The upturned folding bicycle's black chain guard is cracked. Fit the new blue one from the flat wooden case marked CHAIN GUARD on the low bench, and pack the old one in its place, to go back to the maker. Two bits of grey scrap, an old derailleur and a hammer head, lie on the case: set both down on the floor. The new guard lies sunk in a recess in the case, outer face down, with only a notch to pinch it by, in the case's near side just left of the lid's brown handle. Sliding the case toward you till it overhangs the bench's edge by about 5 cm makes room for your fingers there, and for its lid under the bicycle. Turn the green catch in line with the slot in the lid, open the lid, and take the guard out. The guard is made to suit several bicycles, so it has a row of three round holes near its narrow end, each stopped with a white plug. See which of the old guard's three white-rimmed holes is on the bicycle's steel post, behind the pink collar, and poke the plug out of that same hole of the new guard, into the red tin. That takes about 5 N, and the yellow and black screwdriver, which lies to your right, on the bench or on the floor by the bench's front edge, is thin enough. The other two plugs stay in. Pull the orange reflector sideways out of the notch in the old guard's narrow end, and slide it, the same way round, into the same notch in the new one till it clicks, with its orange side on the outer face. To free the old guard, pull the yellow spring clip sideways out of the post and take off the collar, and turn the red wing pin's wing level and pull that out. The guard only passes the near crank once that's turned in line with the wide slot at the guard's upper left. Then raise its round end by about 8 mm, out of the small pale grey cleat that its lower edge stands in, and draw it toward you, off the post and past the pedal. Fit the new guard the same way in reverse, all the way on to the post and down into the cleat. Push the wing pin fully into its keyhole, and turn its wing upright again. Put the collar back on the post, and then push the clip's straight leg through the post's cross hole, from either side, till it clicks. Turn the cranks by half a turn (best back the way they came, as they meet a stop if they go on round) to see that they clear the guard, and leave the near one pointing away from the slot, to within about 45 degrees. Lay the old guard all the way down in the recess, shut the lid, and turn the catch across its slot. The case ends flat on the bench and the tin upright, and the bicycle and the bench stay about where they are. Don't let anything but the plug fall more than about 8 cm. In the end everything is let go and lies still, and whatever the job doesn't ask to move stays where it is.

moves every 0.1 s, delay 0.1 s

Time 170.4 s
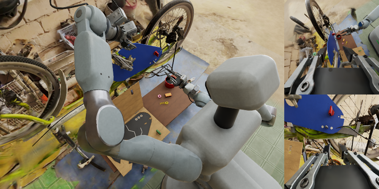C557 R541739455426485565567479571029e678735368 L491647421538575553543536417054e474614294

R511527500497496488513 L504494484504505511500
R509529500496496488500 L504494483505506511500
R508533500495495486500e512484509 L501495480506506513500
R506525500496496489500e508489506 L502495484505505510500
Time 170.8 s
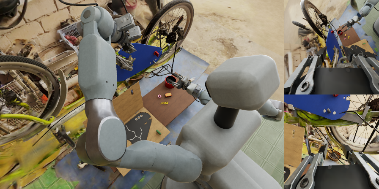C557 R545752456421504561558472577045e684727372 L491645414529577556529549418054e475613286

R506525501496495489500 L502496483505506511500
R504533500494493486500 L499496479506507514500
R504523502496495490500 L501495484504504509500
R502522502496495490500 L501497483504505510500
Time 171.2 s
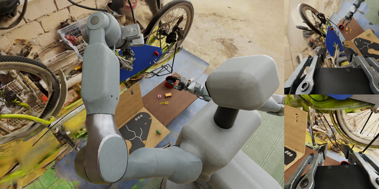C557 R547763455418522553546469583045e687722378 L491643407521577560514558420054e476613276

R500530501494492486500 L497498478506507515500
R499533503493490484500 L498495474507508516500
R497533503493490485500e492495529 L500496474507508516500
R496532503493490486500e488500529 L498498475507508516500
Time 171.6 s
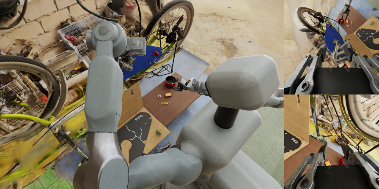C557 R547776455419542541529470591045e686718388 L489641398511576564494565425054e476617265

R494532503492490486500 L498499475507508517500
R493531504492490485500 L498501477507509517500e501519469
R492530504492490486500 L498502478507509516500
R492529504492490486500 L493508482507508516500
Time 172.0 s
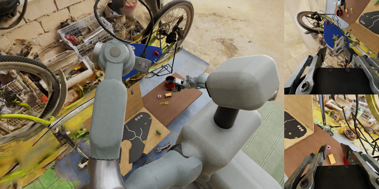C557 R545789455426563522509477597045e680718400 L487641389501570571469568434054e476624253

R493530505493489486500 L492511485507508516500
R494516505496494492500 L497509491503505509500
R494515505496495493500 L496511495503504508500
R495520499495493492500 L492512497504505510500
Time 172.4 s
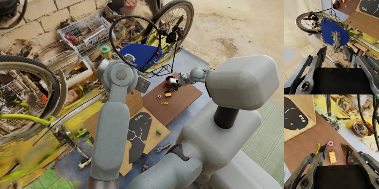C557 R543799456435576507494486599045e670721411 L483643384495564577451566442054e474634245

R494519503495494492500 L493515495504505509500
R496511502497497495500 L497510498502503505500
R496508503498498496500 L501506499
R498511500497497495500
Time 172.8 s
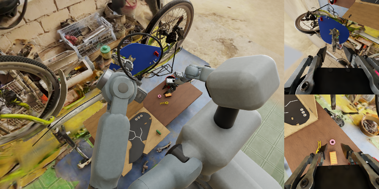C557 R542805456442582498486493599045e663723416 L481647383493560580442562448054e473641242

R497510500497497496500
R497508501498497497500
R498507501499497497500e490497509
R498507500499498497500e491497509
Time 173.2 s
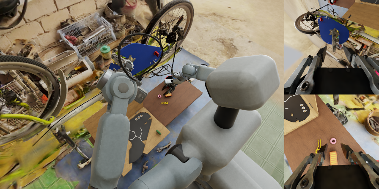C557 R541809456447585493482497598045e658724419 L481647383493560580442562448054e473641242

R498507500498498497500
R499507500498498497500
R498505500
R499502500
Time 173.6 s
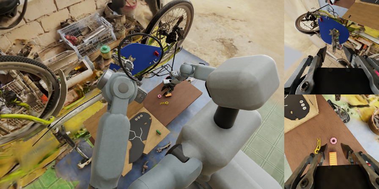C557 R540811457451586490479500598045e655724422 L481648383493560580442562448054e473641242

hold
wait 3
R496508498
R493514498
R492515497
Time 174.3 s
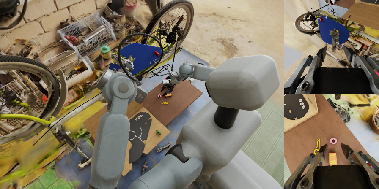C557 R539813456451587489479500598045e653725422 L481648383493560580442562448054e473641242

R495510499
R495507500
R496507501
R496506500
